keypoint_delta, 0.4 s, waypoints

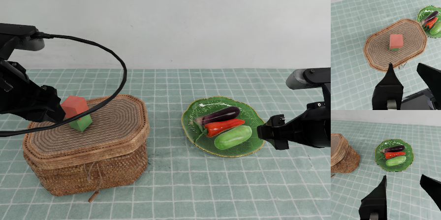R 222 309 286, -22 74 64, 97 8 24, 78. L -201 259 274, 15 89 43, 96 -3 -27, 55. Camera 517, 1 68 74, 100 -1 0

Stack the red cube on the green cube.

done
